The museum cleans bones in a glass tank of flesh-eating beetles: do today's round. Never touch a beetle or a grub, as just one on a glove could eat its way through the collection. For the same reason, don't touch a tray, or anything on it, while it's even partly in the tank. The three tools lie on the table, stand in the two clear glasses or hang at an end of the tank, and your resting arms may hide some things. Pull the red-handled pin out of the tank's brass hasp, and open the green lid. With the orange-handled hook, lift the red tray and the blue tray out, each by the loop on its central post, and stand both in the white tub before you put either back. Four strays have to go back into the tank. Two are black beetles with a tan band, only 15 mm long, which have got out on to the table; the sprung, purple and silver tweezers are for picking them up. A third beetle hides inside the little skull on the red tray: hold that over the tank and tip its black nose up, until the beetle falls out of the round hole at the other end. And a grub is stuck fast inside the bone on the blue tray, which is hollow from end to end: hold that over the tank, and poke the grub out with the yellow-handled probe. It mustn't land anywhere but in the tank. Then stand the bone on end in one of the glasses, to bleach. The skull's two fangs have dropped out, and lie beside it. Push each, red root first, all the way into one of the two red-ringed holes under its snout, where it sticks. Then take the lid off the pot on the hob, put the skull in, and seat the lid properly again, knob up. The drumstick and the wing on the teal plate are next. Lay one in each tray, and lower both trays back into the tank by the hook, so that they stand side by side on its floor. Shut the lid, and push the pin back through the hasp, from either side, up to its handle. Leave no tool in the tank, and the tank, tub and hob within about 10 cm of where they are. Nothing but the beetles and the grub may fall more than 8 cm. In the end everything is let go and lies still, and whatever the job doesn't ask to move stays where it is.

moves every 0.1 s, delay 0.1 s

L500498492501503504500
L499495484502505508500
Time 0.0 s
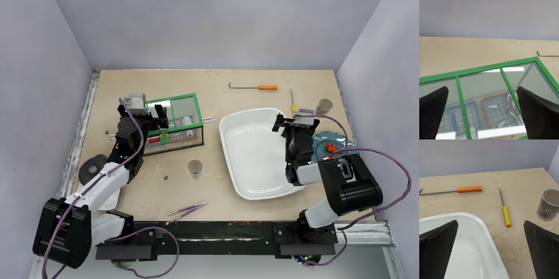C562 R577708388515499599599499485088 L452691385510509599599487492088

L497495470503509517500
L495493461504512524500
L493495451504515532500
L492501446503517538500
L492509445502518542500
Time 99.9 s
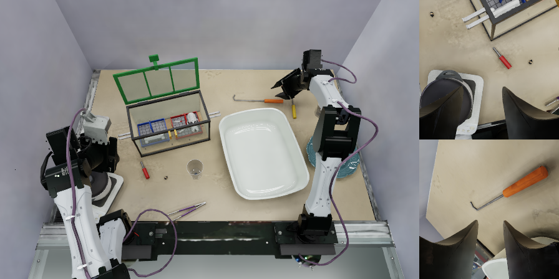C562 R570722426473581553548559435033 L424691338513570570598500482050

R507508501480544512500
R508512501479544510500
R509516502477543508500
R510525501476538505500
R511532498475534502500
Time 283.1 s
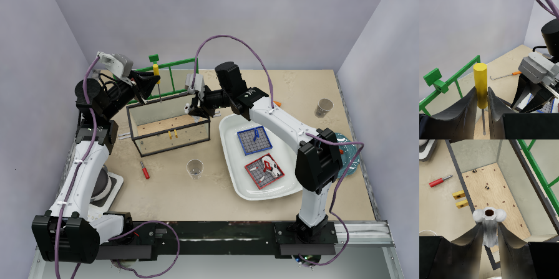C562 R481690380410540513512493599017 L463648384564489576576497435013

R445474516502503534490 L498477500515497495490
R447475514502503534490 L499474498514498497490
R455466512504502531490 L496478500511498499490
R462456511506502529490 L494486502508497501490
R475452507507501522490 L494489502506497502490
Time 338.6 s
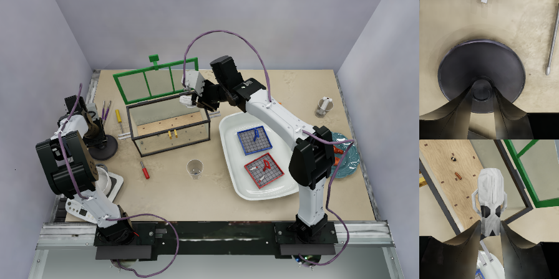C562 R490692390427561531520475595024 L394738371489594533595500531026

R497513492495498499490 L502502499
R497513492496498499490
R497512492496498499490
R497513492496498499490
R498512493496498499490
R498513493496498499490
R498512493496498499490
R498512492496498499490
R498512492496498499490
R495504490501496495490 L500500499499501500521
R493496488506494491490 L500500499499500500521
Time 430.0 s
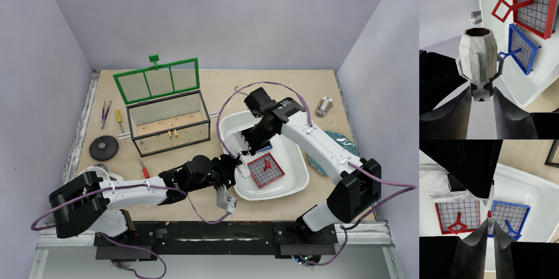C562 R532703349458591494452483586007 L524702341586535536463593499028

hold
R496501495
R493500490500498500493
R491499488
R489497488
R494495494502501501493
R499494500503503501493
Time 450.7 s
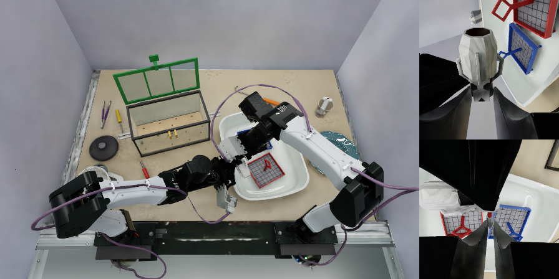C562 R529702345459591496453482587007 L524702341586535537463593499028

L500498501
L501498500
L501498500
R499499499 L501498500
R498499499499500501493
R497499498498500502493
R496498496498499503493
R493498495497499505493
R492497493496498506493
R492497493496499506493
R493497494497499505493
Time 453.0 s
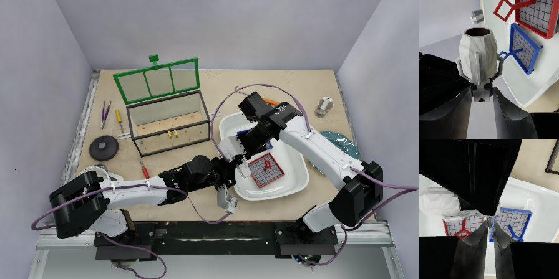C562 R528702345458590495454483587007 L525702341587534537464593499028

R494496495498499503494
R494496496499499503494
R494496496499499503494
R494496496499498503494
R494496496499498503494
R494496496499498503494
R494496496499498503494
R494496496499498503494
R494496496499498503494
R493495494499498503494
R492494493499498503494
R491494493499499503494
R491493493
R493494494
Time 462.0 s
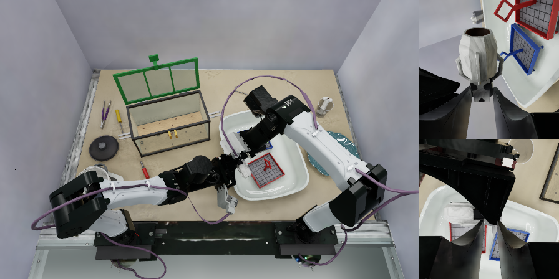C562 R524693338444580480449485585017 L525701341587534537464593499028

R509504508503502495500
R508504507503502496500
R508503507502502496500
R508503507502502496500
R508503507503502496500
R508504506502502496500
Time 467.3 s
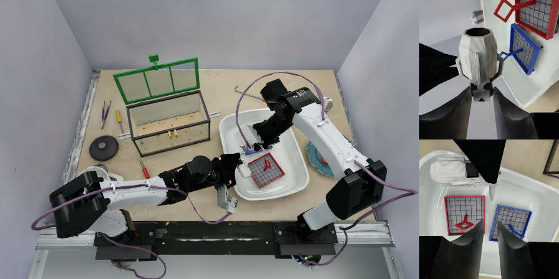C562 R536696347447583484451485586017 L525702340587534537464593499028

hold
hold
hold
hold
hold
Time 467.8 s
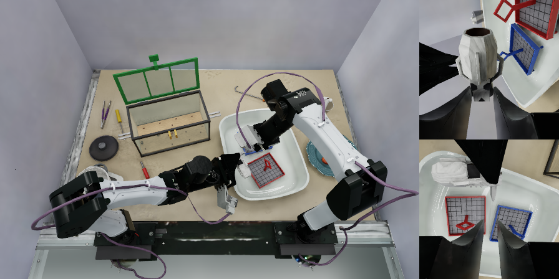C562 R536696346447583484451485586017 L525702340587534537464593499028

hold
R512498504503502498500 L496497500498498499490
R524496508506505497500 L493495499495496498490
R542504515506511493507 L486495499490492498490
R555512519504516489507 L480496499485487498490
R569528524499520483511 L473500498478482497490
R577538527495522480507 L469504498473477497490
R584541528494525478511 L465506498469473496490
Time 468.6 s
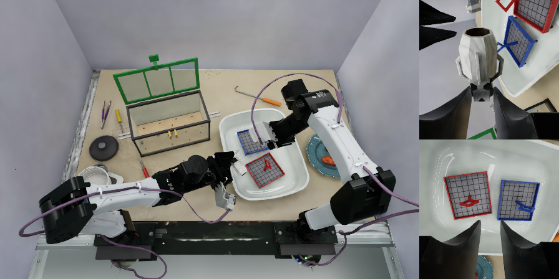C562 R551698351450586495466485593027 L519700341583536542468593483028

R587542527493527477507 L464505497467470495490
R589534531496527477511 L462501500467468493490
R590527535499528477507 L461496503468465491490
R591527534498528477511 L460496502469464489490
R592527533498528477506 L461498499470464489490
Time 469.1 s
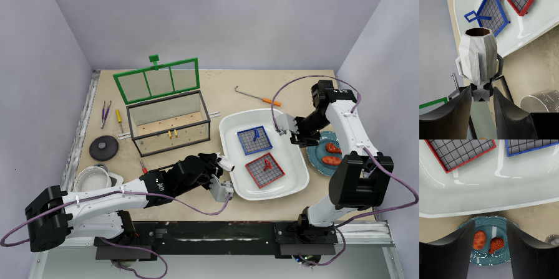C562 R579710360466594502493496600041 L507702340571548552484583446028

R592527532497528477510 L459499499471464489490
R592527531497528477507 L459498499471463488490
R583523527497525478509 L459496498473463487490
R574519523498523480505 L460495497474462486490
R557512517498518483500 L461495496475462486490
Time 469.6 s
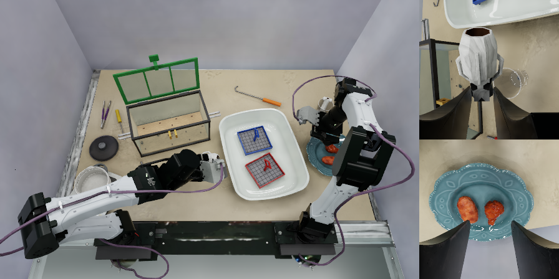C562 R611723370489599504527499596055 L492702340553560560525557422028

R544507513499514486500 L461495496476462485490
R530503508499509489500 L463496494476462485490
R521500505499506491500 L465496491476463484490
R509505499497504495500 L467495491477463484490
R501511494495503498500 L467495491478463484490
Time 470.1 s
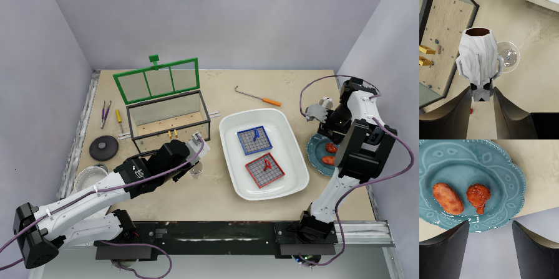C562 R621726373498600504537497593057 L478703339536570562566528430028

R500511495495502498500 L468495490479463483490
R501511495495502498500 L468495490480463483490
R503509496496502498500 L469494489481463483490
R503508497496503498500 L470494489482463483490
R503508497496502498500 L472494489482464483490
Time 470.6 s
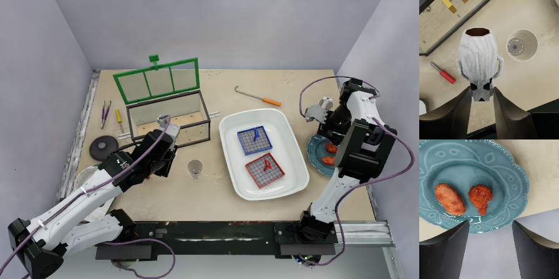C562 R621727373498600503538498593057 L465703338521578559594500466028

R503508497496502498500 L472494489483464482490
R503508497496502498500 L473494489484463482490
R503508497496502498500 L474493488485463482490
R504508497496502498500 L475493488485464483490
R503507497496502498500 L475493489485464483490
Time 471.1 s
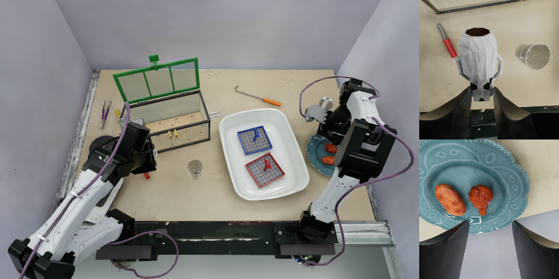C562 R621728372498600502538499592057 L452703336510584553596479516028

R504503498498502497500 L476494489486464483490
R504499499499501497500 L477495489486464483490
R504499500499501497500 L478494489487464483490
R504499499499501497500 L479492490487463483490
R504499499499501497500 L479492490488463483490
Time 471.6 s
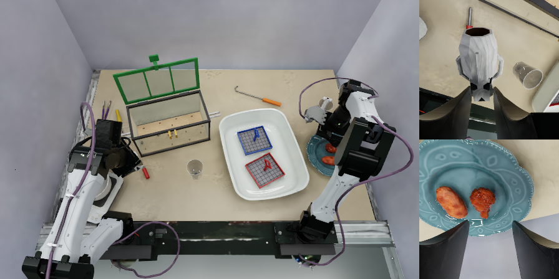C562 R621729372497600500539501592057 L440703335502590543571468562028

R504499500499501497500 L480493490488463483490
R504499499499501497500 L480495490488463483490
R504499499499500497500 L480495491488464483490
R504499500499500497500 L481494492489464483490
R504499500499500497500 L481493492489463483490
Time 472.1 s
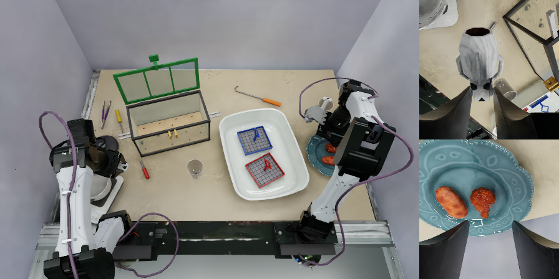C562 R621729372497600500539501592057 L429702333498594534526468591028

R504499500499500497500 L482493492490463483490
R504499500499500497500 L482493493490462483490
R504499500499500497500 L482493493490462483490
R503499500 L482493494490462483490
R502499500 L482493494490461483490
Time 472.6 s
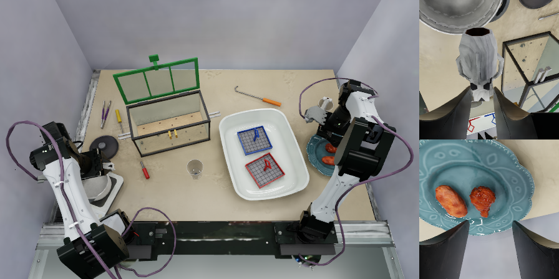C562 R621729372499600500539501592057 L418702332500597525474476594028

L482493494490461483490
R500499502 L482494494490460483490
R499499502 L482494494490460483490
R499499502 L485502494490463484490
R499499502 L489510494490466484490
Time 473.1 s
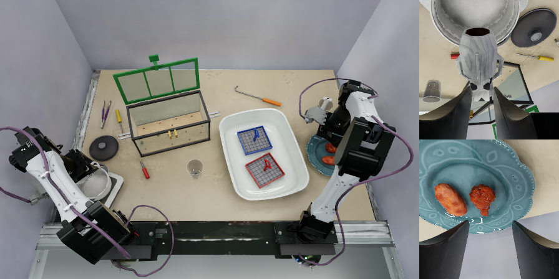C562 R622729372500600499539501592057 L406702331503598517430490571028

R499499502 L496520494492475486490
R499499502 L501528495493482488490
R500499502 L506529495496490491490
R500499502 L506524497497494494490
R500499502 L505514498499497496490
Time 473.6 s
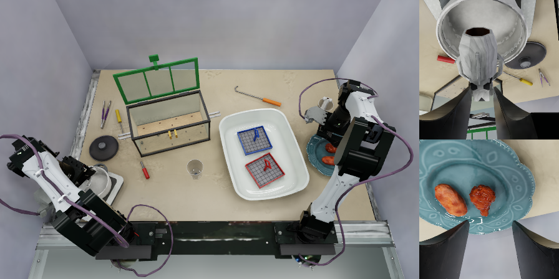C562 R621729372500600499539501592057 L403709330508599513414501550028

R500499502 L505506499499498496490
R500499502 L501499502499499499490
R500499502 L497494504500500501490
R500499502 L499495503
R500498502 L500495502
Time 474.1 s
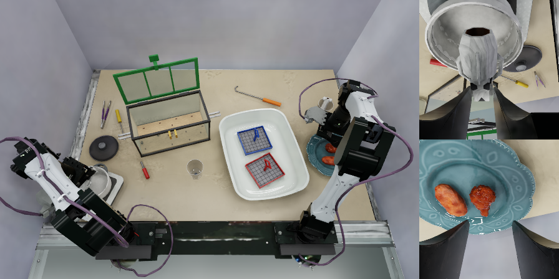C562 R621729372500600499539501592057 L401712332506599515413498548028

R500498502 L502495501
R500499502 L503495499498501497490
L504495499498501497490
L504495499498501497490
L505495499497501497490
L505495499497501497490
L505495499498501497490
L505496498497501497490
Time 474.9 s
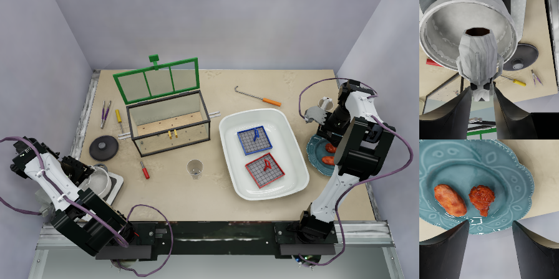C562 R621729372500600499540501592057 L400711332505599516413496548028

L505496498497501497490
L505496498497501497490
L505496498497500497490
L505496498497501497490
L505496498497501497490
L505496498497501497490
L505496498497501497490
L505496498497501497490
L505496498497501497490
L505496498497501497490
L505497497497501497490
L506499496497500497490
L505500496498500497490
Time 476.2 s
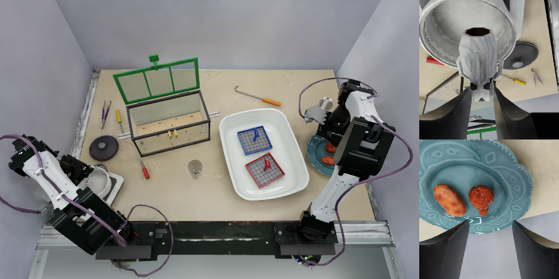C562 R621729372500600500539500592057 L400710333506599515413497549028

L504500497
L503500498
L502500498
L502500498
L502500498
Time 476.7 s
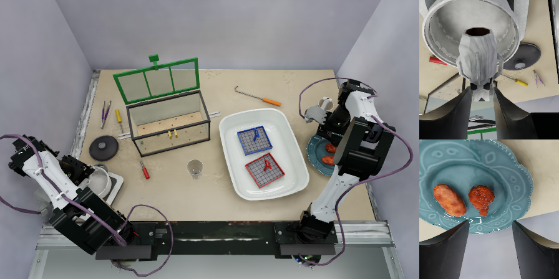C562 R621729372500600500539500592057 L401710332507599514413499549028

L502500499
L502499499
L506508497
L511516495
L511523495
L511528495
L506529498
L502530500500499500490
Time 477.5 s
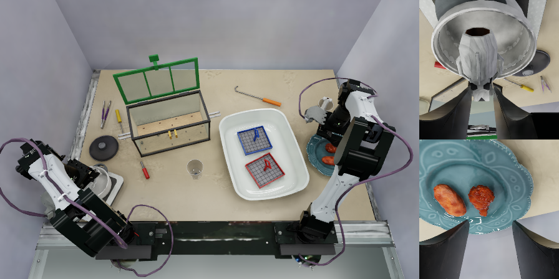C562 R621729372500600500539500592057 L404716331509599512413502549028

L501531501
L500531501
L501530500
L501528500
L498516502501500501490
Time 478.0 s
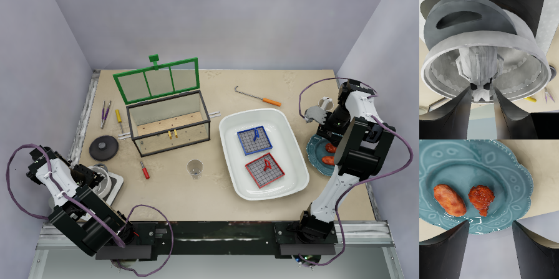C562 R621729372500600500539500592057 L404725331509599512413502549028

L496505504502500502490
L497501503
L499501502
L499501501
L499502501
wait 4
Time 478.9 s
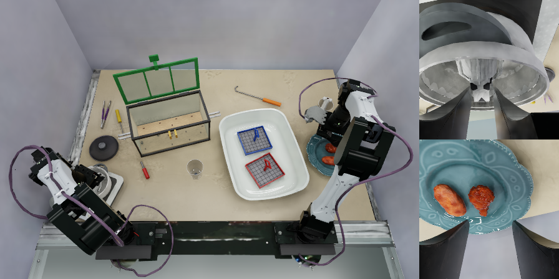C562 R621729372500600500539500592057 L403727331508599514413500549028

hold
hold
L502502499
L502502498
L502502498
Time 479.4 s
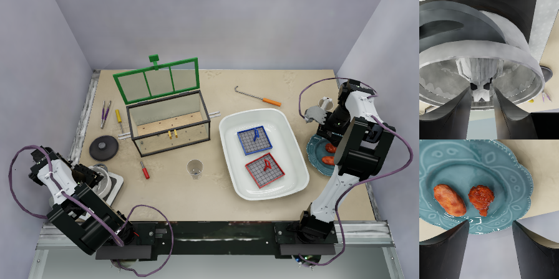C562 R621729372500600500539500592057 L403727332507599515413499549028

L503502498
L503502498499500499514
L503502498499500499509
L503502498499500499508
L503502498
L503502498
L502502498
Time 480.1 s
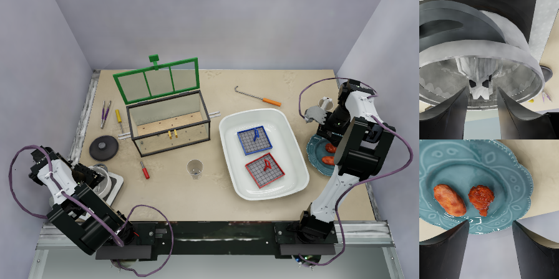C562 R621729372500600500539500592057 L403727332507599515413499549036

L502502498
L504493496
L506485494
L505474494
L503463497
L499456500
L500457499
L503467496498500498500
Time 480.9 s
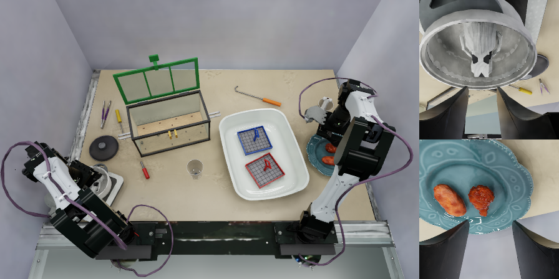C562 R621729372500600500539500592057 L403718332506599515413498549036

L504475495497500497500
L504484495497500497500
L503490496497500497500
L500493499499500499500
L497493502500500500500
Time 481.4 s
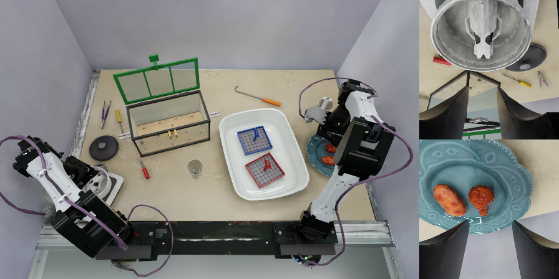C562 R621729372500600500539500592057 L404712331508599513413501549036

L496493503
L496493503
L497494502
L497494502
L497494502
L497494502
L497494502
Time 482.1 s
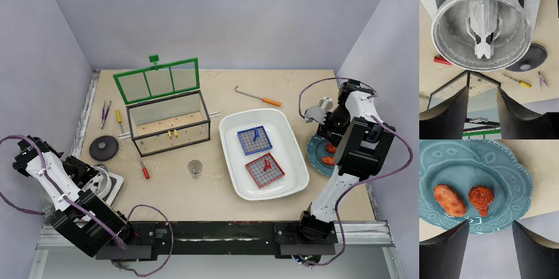C562 R621729372500600500539500592057 L403711332508599513413501549036

L497495501
L499496500
hold
hold
hold
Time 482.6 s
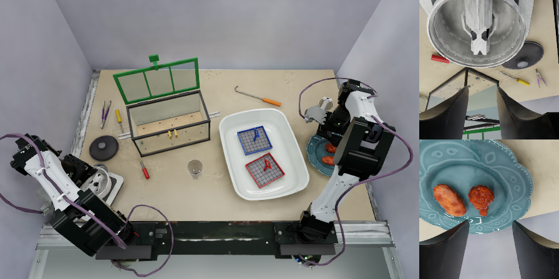C562 R621729372500600500539500592057 L403710332507599514413500549036

hold
R498498497503498499500 L503489497499502500500
R496497494506495498500 L506479496499504499500
R495512490503495499500 L512468497500510502500
R495525490500495500500 L519464498500515505500
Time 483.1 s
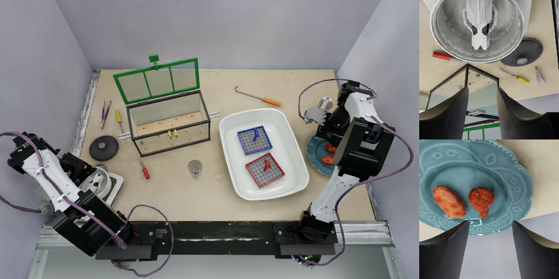C562 R621730371500600500539500592057 L403706332507599514413499549036

R498529496500496500500 L531471500500523507500
R500531499500496500500 L537478501499528509500
R500530499500497500500 L535486506500533511500
R500527499 L529490513501536513500
R499519499 L516498518501538515500
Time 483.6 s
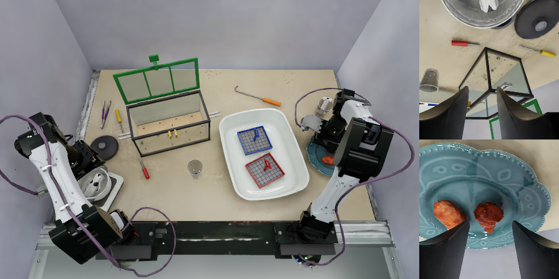C562 R620738369500600501537499593057 L415696336504599514434492574036

R499513498 L506504521501539516500
R498509496499499500500 L492521521499540516500
R497508493497501501500 L482532521499542515500
R497508492497501501500 L473536524500543516505
R497508492497500501500 L469539525501544516505
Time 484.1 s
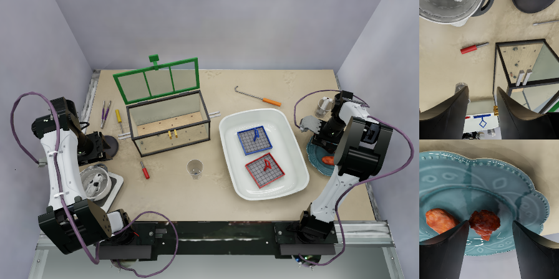C562 R621741370501600502537498593057 L418699342498599512476488596036

R497507492497500501500 L468538528502546517506
R497506492497500501500 L467536530504547517500
R497506492497500501500 L466536530504547517500
R497506492497500501500 L466536530504547517500
R497506492497500501500 L468536531505547516500
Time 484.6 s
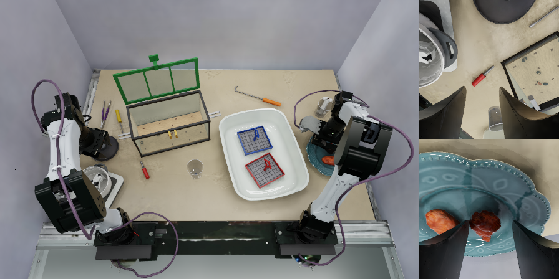C562 R621741370501600502537498593057 L410712351492598516530487594042

R497506492 L470535532506547515500
R497506493 L470534532506547515506
R497505494 L471533532506546515506
R498503497 L474530530506542513505
R499502498 L476527526506537512500
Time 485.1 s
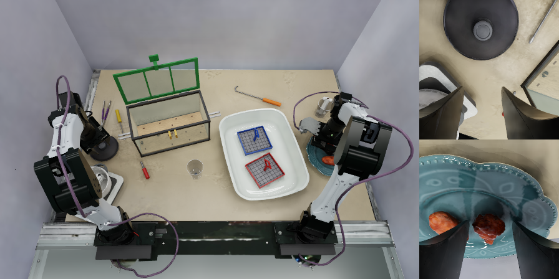C562 R620742369500600500537500593057 L401724361489597523575493565048

R499501498 L481520521505529509500
R499501499 L485515516505522507500
R500501499 L491510511504514505500
L494506508504509503500
L495500508504504503500
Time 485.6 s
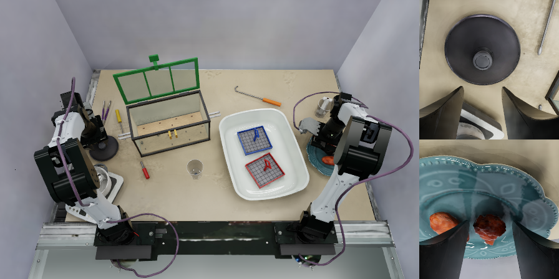C562 R620742369500600500537500593057 L396729366488595528591499541048

L497496510504501502500
L497496509504500502500
L497496509504500502500
L496497509504500502500
L497497509504500502500
L497497509504500501500
L497497509504500501500
L496497508504500501500
L497497508504500501500
L497497508504500501500
L497497508504500502500
L497497508504500502500
L497497508504500502500
L497497508504500501500
L497497508504500501500
L497497508504500501500
L498497508504500501500
L498497508504500501500
L498498508503500501500
L498498507503500501500
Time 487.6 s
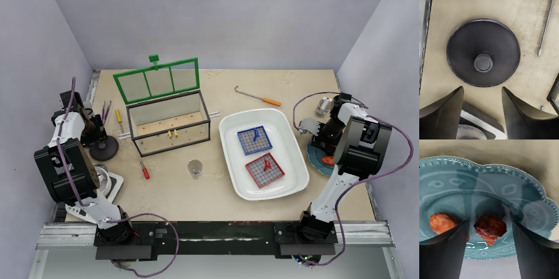C562 R620743369500600500537500593057 L395729367488595529592500539048

L497498506503500501500
L497498506
L498498506
L498498506
L498498506
L498498506
L498498506
L498498506
L498498506
L498498506
L498498506
L498498505
L498499504
L499499503
hold
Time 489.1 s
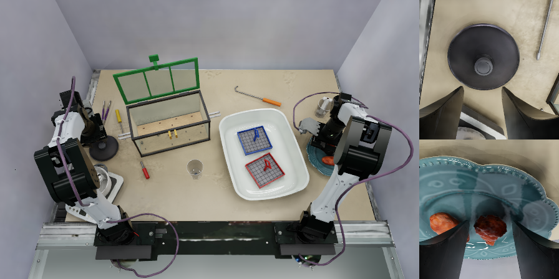C562 R620743369500600500537500593057 L395729368487594531592500539048

hold
hold
R500500500500500500460 L500512499
R500500500500500500460 L501524498499500500500
R500500500500500500460 L501533498
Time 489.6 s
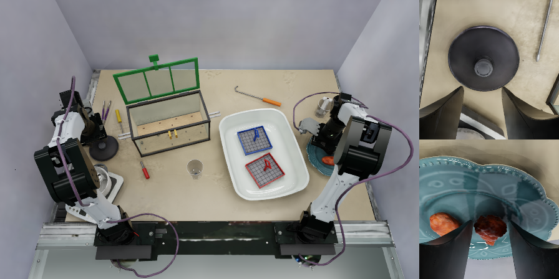C562 R620743369500600500537500593043 L394729369486593533592500539048

R500500500500500500462 L503540496496500499500
R500500500500500500462 L503538495496500499500
R500500500500500500462 L502532497
L501517500
L500506501500500500500
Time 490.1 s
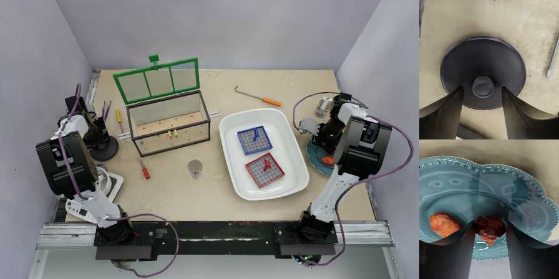C562 R620743369500600500537500593038 L394739371487594532592500539048

L501502500
L501502499
L501502499
L501502499
L501502499
L501502499
L501502499
L501502499
L501502499
L501502499
L501502499
L501502499
L502502498
L502502497
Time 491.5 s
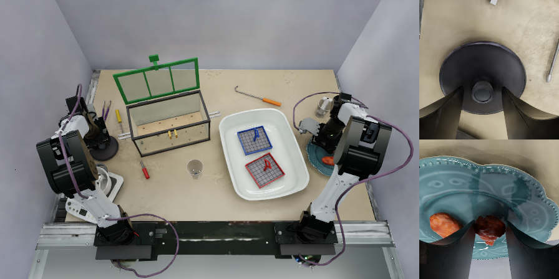C562 R620743369500600500537500593038 L394739371486594533592500539048

L501502497
L501502497
L501502497
L501502497
L501502497
L501502497
L501502497
L501502497
L501502497
L501502497
L501502497
L501502497
L501502497
L501501497
L501501497
L501501497
R501479505503500499490 L501501497499500500460
R503459510506500498490 L501501497499500500460
R501442508506498498490 L500502497499500500462
R499427506506496498490 L500502496499500500475
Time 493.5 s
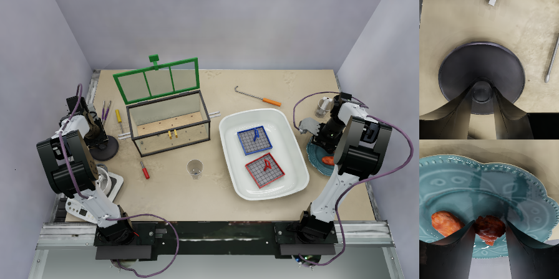C562 R620741369500600500537500593038 L394739372486593533592500539026

R485434491503492499490 L500502496499500500475
R471450474498488500490 L500502497499500500475
R453467462496481501490 L500502497
R442476457495477501490 L500502496
R437478457497474501490 L500502496
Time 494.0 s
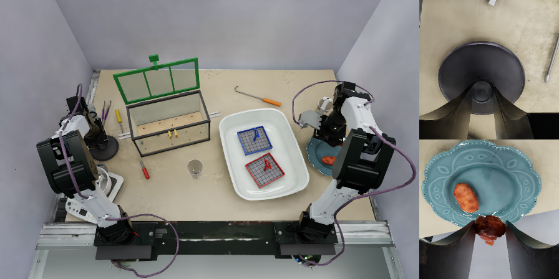C562 R612723365501600503528497596038 L394739372486593533592500539026

R437476461499473500490 L500502496
R438477461500474500490 L500502497
R438478459499476500490 L500502497
R439482458498476500490 L500502497
R440484457498477500490 L500502497
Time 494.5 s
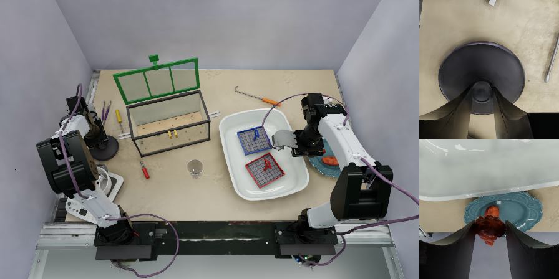C562 R586716351500600503493497600038 L394739372486593533592500539026

R438492459500477499490 L500502496
R437498461502477499490 L500502497
R443507465501480499490 L500502497
R451513470500483499490 L500502497
R466512481501490499490 L500502497
